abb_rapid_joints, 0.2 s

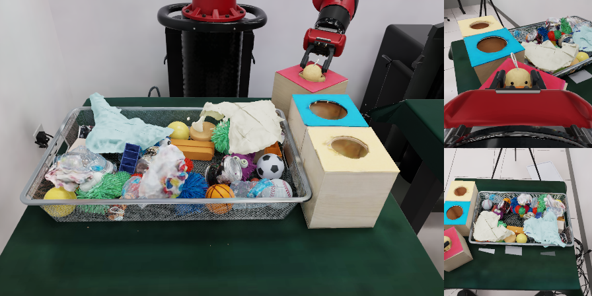R joints 82 0 -43 122 60 -22 148, 408 224 180, 80 -45 -40, -49 -87 1, 39. Camera 1177 -68 521, -79 8 -61, 7 100 4
MoveAbsJ [82.2,0.3,-43.4,122.5,59.7,-22.0,147.9], vmax, fine, tool0;
g_MoveTo 38.7;

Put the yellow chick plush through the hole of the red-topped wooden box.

MoveAbsJ [82.3,0.7,-43.2,122.3,60.0,-22.0,148.0], vmax, fine, tool0;
g_MoveTo 36.6;
